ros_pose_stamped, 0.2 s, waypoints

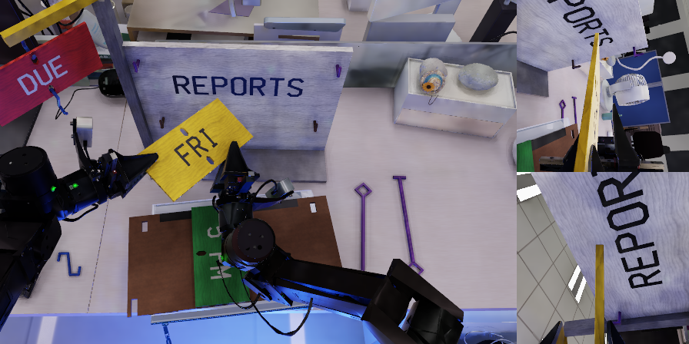R 413 -18 262, 98 -1 18, 18 30 -94, 26. L 388 111 291, 51 -84 -19, -15 -31 94, 5. Camera 6 -6 899, 49 -7 -87, -10 -99 3
right_pose: {position: {x: 0.4126, y: -0.0178, z: 0.2617}, orientation: {x: -0.374, y: 0.518, z: -0.456, w: 0.619}}
right_gripper: {position: 0.0265}
left_pose: {position: {x: 0.3876, y: 0.1115, z: 0.2914}, orientation: {x: 0.767, y: 0.096, z: 0.259, w: 0.580}}
left_gripper: {position: 0.0049}

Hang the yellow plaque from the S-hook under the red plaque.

right_pose: {position: {x: 0.4109, y: -0.0175, z: 0.2593}, orientation: {x: -0.379, y: 0.521, z: -0.454, w: 0.615}}
right_gripper: {position: 0.0304}
left_pose: {position: {x: 0.3857, y: 0.1118, z: 0.2939}, orientation: {x: 0.765, y: 0.084, z: 0.263, w: 0.582}}
left_gripper: {position: 0.0000}
